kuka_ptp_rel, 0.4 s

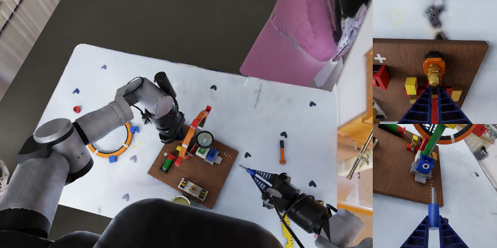R joints -42 -75 95 -92 132 35 62, 334 -203 89, 47 76 -44, 84 -24 50, 15. L joints -58 31 -53 -60 76 71 -20, 415 73 47, -5 -26 -96, 98 -22 0, 10. Camera 140 -12 915, 36 8 -93, 23 -97 0

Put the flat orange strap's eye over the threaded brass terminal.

R: GRIP(0.0)
L: PTP_REL {A1 -1.32, A2 -1.02, A3 -0.46, A4 2.68, A5 1.14, A6 1.39, A7 6.55}
L: GRIP(0.0)
